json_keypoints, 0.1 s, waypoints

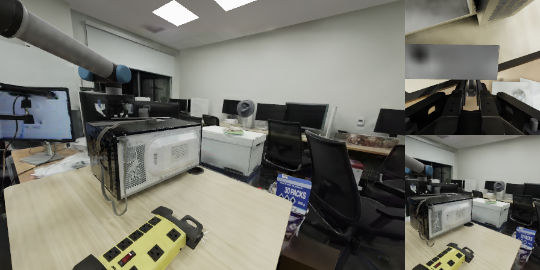R 622 349 220, -1 -3 -100, -94 34 0, 14. Camera 223 -531 376, 80 56 -22, 59 -81 6
{"arm": {"points": [623.5, 352.6, 339.7, 638.1, 343.5, 219.7, 606.3, 354.9, 219.7]}}

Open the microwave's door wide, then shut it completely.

{"arm": {"points": [605.3, 326.9, 339.7, 613.3, 320.3, 219.7, 594.3, 326.6, 219.8]}}
